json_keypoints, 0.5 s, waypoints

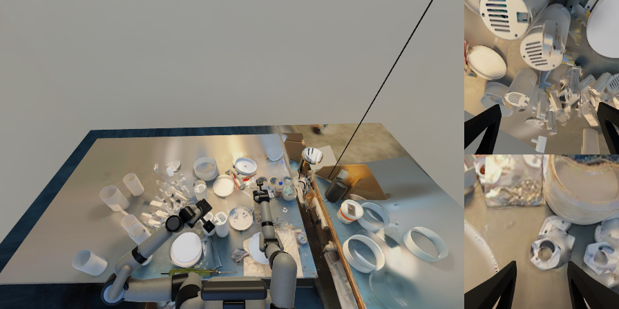R 647 -181 39, 61 5 -79, 7 -100 0, 46. L 364 175 317, 35 1 -94, -65 73 -23, 89. Camera -85 -7 1234, 69 1 -72, -1 -100 -2
{"right": {"points": [573.8, -186.9, 134.2, 644.3, -148.5, 39.2, 649.1, -214.0, 39.0]}, "left": {"points": [322.6, 173.5, 429.3, 328.8, 214.3, 304.0, 399.5, 134.8, 329.4]}}

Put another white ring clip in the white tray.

{"right": {"points": [576.1, -187.5, 136.8, 647.5, -148.9, 42.3, 651.8, -215.6, 42.0]}}
